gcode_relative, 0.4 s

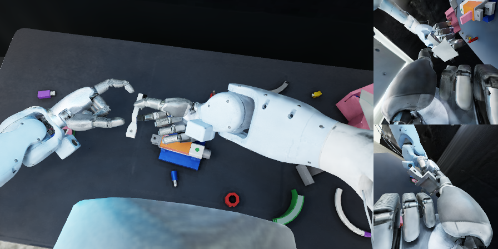R 439 104 152, -11 98 16, 19 -14 97, 50, tips -58 -64 200, -56 -123 201, -27 -76 98, -7 -80 92, 11 -87 83. L 448 138 158, -14 -99 -11, 97 -11 -24, 72, tips -58 56 200, -59 141 200, -22 76 100, -3 78 94, 16 85 83. Camera 201 -15 773, 33 2 -94, 5 -100 0

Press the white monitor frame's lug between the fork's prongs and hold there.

T1 G91 G1 X0.0 Y0.0 Z0.0 A0.0 B0.0 C0.0 S5.5
T2 G91 G1 X0.7 Y3.4 Z1.0 A0.1 B-0.2 C-0.1 S74.7
